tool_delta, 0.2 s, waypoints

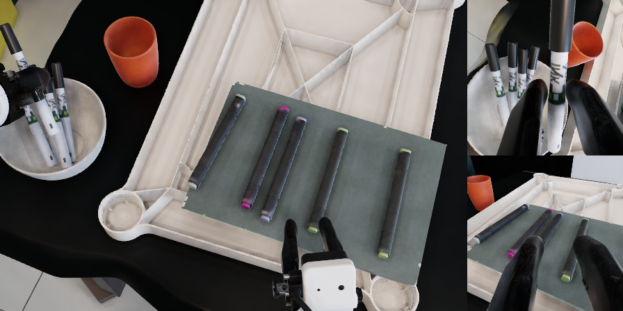R 81 595 192, -6 19 98, 100 0 6, 23. L -236 568 366, 20 68 70, 92 -38 10, 13. Camera 733, 0 90 43, 100 0 0

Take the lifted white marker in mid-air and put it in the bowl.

R500500500500500500499 L494456523527504498487
